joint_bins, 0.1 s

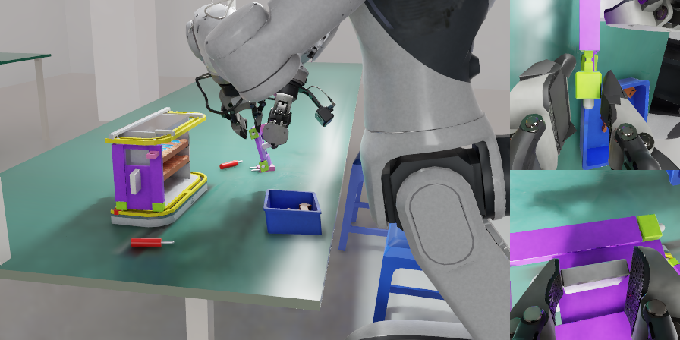R joints -8 -30 -23 -126 -155 -38 -20, 268 -109 126, 13 41 -90, -21 90 38, 45. L joints 35 -63 -22 -101 20 -11 -71, 300 -33 176, -15 -50 -86, -93 -23 30, 16. Camera -28 1159 452, 25 -92 -29, -97 -26 0

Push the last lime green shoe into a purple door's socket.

128 128 128 128 128 128 128 0 124 128 133 129 126 130 132 0
